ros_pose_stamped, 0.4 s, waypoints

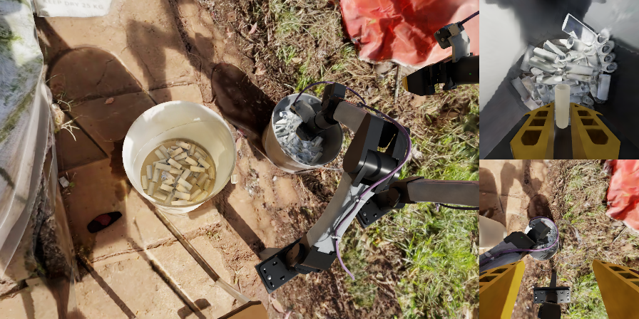R 276 -223 509, 47 0 -88, -1 -100 0, 93. L 326 -115 121, 10 -6 -99, 22 -97 8, 16. Camera 211 459 988, 13 -33 -93, -47 -85 24
right_pose: {position: {x: 0.2757, y: -0.2231, z: 0.5090}, orientation: {x: 0.970, y: -0.004, z: 0.243, w: 0.001}}
right_gripper: {position: 0.0930}
left_pose: {position: {x: 0.3257, y: -0.1145, z: 0.1211}, orientation: {x: 0.992, y: 0.112, z: 0.047, w: 0.034}}
left_gripper: {position: 0.0163}

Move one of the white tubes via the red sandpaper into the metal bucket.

right_pose: {position: {x: 0.2756, y: -0.2230, z: 0.5091}, orientation: {x: 0.970, y: -0.004, z: 0.243, w: 0.001}}
left_pose: {position: {x: 0.3230, y: -0.1270, z: 0.0983}, orientation: {x: 0.992, y: 0.113, z: 0.038, w: 0.039}}
left_gripper: {position: 0.0141}
